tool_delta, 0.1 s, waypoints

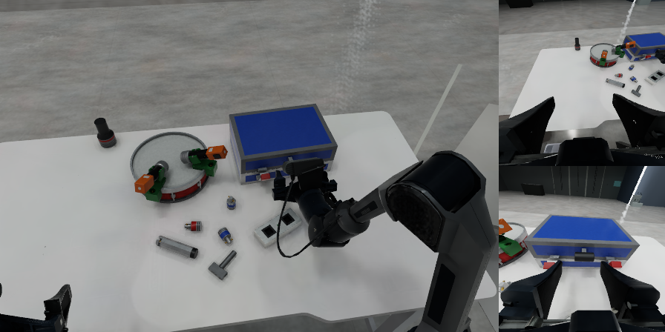R 120 633 521, -18 36 92, 98 -1 20, 65. L -308 500 175, -12 57 81, 99 0 14, 99. Camera 723, 1 76 65, 100 -2 0

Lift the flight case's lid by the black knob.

R503506497500500500501 L500500500
